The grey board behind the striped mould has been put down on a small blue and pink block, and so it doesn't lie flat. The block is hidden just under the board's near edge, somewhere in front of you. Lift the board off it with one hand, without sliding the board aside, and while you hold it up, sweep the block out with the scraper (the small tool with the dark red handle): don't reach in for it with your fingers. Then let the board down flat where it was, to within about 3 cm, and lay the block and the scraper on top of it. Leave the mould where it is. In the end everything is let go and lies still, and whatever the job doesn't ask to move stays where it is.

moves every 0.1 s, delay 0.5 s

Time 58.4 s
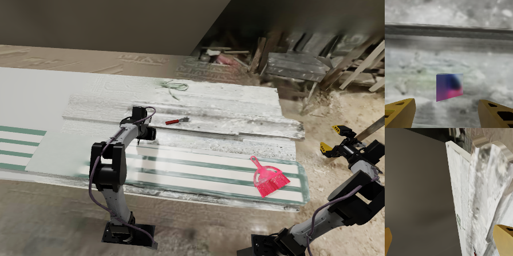C556 R656696376475530592484592465090 L441726396503591541600500491055

R499548501496495497500 L500494499503499499500
R498548501496495497500 L501509501503499499500
R498548501496495497500 L501520501
R498548501496495497500 L501521499
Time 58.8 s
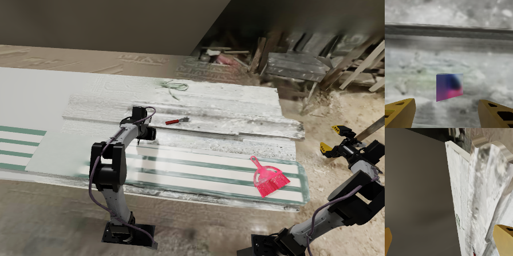C556 R656696376475531592485592465090 L441726396503591541600500491055

R499548501496495497500 L501526498498499499495
R499548501496495497500 L501529498497499499495
R499545501497495497500 L501529497496499499500
R498540500498495496500 L501526496496500500500
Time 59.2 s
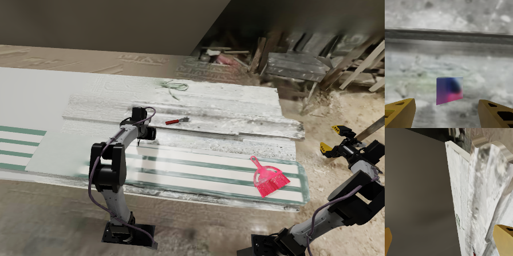C556 R656696376475531592485592465090 L441727397504589545600500491055

R498538500498495496500 L501522497497500500500
R497539500497495496500 L501520497497500500500
R497539500497495497500 L501521497496500500500
R498539500497495497500 L501520496497500500500
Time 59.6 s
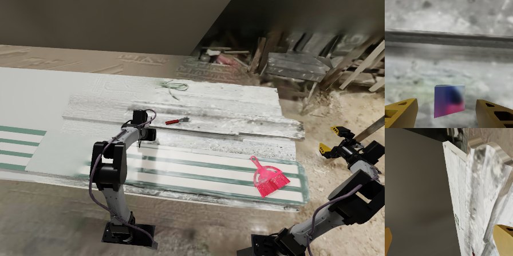C556 R657698376475531591484592464090 L441730398504588547600500492051

R498539500497495497500 L501519497
R497539500497495497500 L501518497
R497539500497495497500 L501518495496500500500
R498539500497495497500 L501518494496500500500
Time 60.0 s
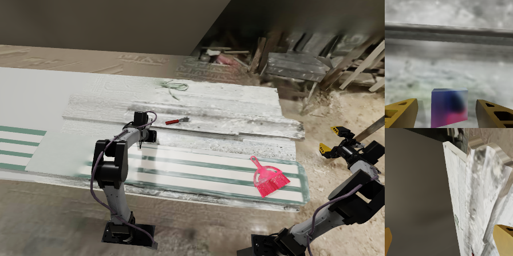C556 R657698377475531592485592464090 L441734399504588547600500492051

R498539500497495497500 L501518493495500500500
R498539500497495497500 L501518493495500500500
R498538500497495497500 L501517493495500500500
R498538500497495497500 L501518493495500500500
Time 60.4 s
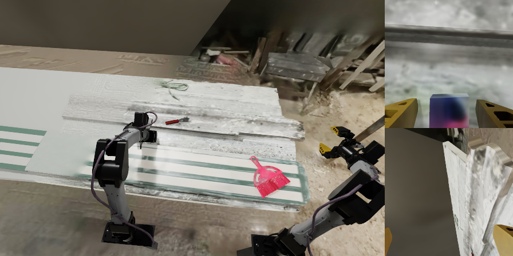C556 R657698377475531592485592464090 L441736400504588548600500492051

R498533500498496497500 L501518493495500500500
R498527500499496496500 L501518493495500500500
R497527500499496496500 L501518493495500500500
R498527500499496496500 L501518493495500500500
R498527500499496497500 L501517493495500500500
